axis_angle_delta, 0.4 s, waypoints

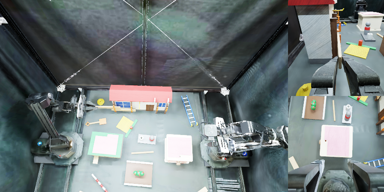R -4 -302 343, 1 46 -89, 100 1 1, 38. L 249 297 97, 0 -100 0, -100 0 0, 5. Camera -216 4 1238, 43 -1 -90, 2 -100 2

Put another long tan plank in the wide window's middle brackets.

right position: 0.0 0.0 0.0; gripper: 3.8
left position: 0.1 -4.0 0.1; rotation: -0.09 -0.18 0.98 0.2; gripper: 0.0
